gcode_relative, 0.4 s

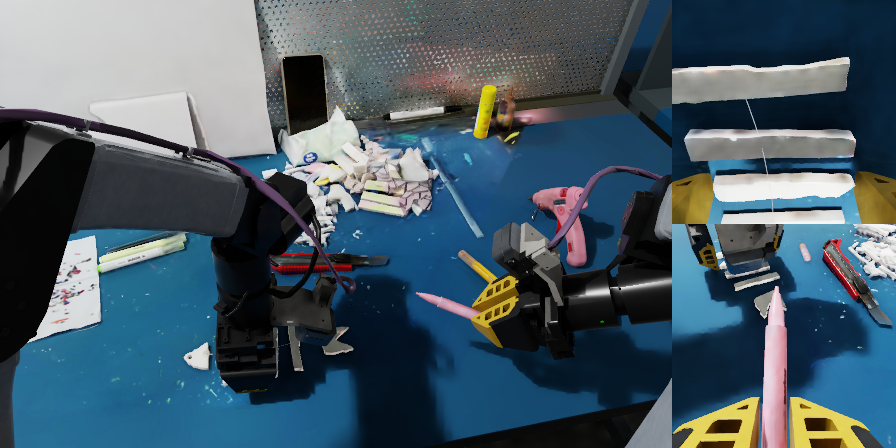R 260 -213 99, 28 82 -51, 94 -33 -1, 11. L 286 48 13, -1 4 -100, -100 -5 1, 68. Camera -90 -30 579, 72 -5 -69, -7 -100 0

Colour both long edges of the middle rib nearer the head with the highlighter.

T1 G91 G1 X0.0 Y0.0 Z0.0 A0.0 B0.0 C0.0 S0.0
T2 G91 G1 X-0.8 Y-2.9 Z29.2 A-6.6 B0.2 C-1.4 S63.2
